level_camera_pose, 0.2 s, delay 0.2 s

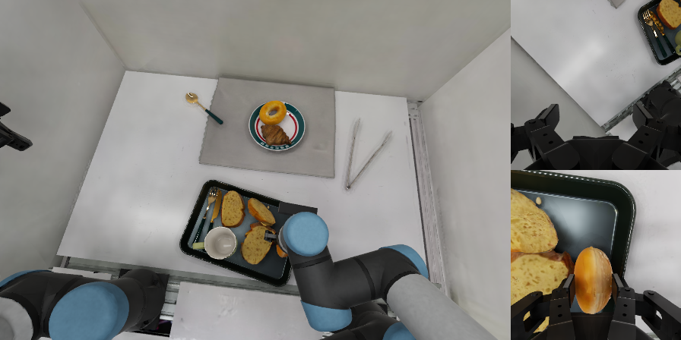R 92 716 36, 0 100 0, 98 0 -18, 41. L -415 358 206, 1 100 -2, 68 -1 -74, 85. Camera 765, 0 94 34, 100 0 0
R523679259500600500598500482041 L396590302501600498568499426085

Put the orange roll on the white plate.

R523671259500600500598500482041
